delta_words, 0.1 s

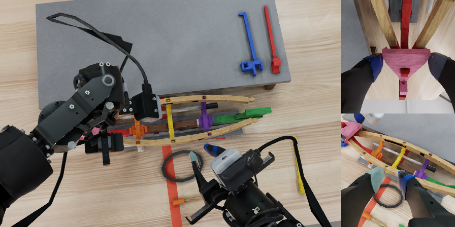R 49 655 110, -54 43 72, 80 1 60, 21. L -127 707 167, -17 98 -3, 15 0 -99, 57. Camera 824, 0 97 26, 100 0 0

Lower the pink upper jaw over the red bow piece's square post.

R right 0 tipaway 0 open 1 L left 1 down 9 near 1 tipaway 0 close 11
